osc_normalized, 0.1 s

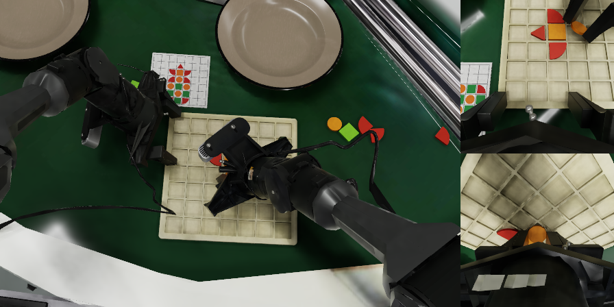R 290 -14 24, 29 32 -90, -76 65 -1, 24. L 343 99 23, 4 -50 -86, -100 -9 0, 76. Camera -7 -1 865, 37 0 -93, 12 -99 5

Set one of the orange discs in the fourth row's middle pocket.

[-0.002, -0.001, 0.004, 0.000, 0.000, 0.000, 0.73, 0.000, 0.000, 0.000, 0.000, 0.000, 0.000, -0.82]
